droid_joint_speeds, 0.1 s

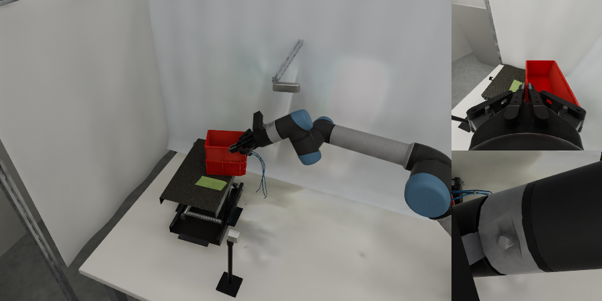R joints -191 -37 41 -148 -70 -21, 998 24 410, 81 19 -55, 29 -95 10, 6. Camera 628 969 1218, 31 -72 -63, -92 -39 -1

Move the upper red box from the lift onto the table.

[-0.01, 0.00, -0.10, 0.09, 0.00, 0.00, 1.00]
